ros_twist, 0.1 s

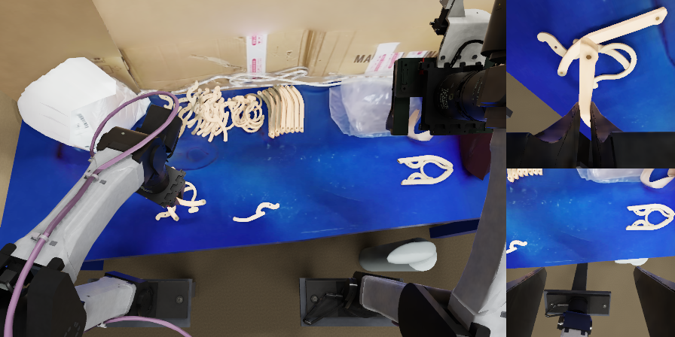R 279 -270 316, 46 2 -89, 3 -100 -1, 87. L 208 154 74, -2 12 -99, 89 -45 -7, 9. Camera 56 -13 811, 28 0 -96, 0 -100 0

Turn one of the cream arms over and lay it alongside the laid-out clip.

right_twist: {linear: {x: 0.000, y: 0.000, z: 0.000}, angular: {x: 0.00, y: 0.00, z: 0.00}}
right_gripper: {position: 0.087}
left_twist: {linear: {x: -0.011, y: 0.002, z: 0.021}, angular: {x: 0.02, y: 0.08, z: -0.02}}
left_gripper: {position: 0.002}
